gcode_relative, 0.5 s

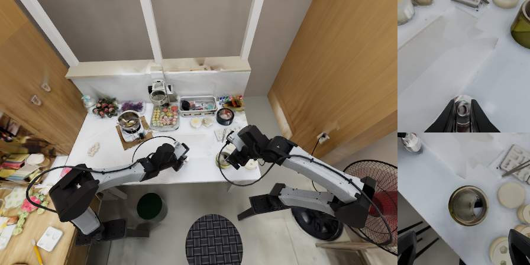R 205 -228 183, 40 33 -86, 64 -77 0, 90. L 276 -2 77, 44 -63 -64, -83 -57 -1, 16. Camera -90 -23 861, 54 -8 -84, -15 -99 0

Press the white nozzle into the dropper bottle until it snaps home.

T1 G91 G1 X0.0 Y0.0 Z0.0 A0.0 B0.0 C0.0 S89.9
T2 G91 G1 X-1.6 Y0.2 Z-14.1 A0.1 B-0.3 C0.0 S11.8
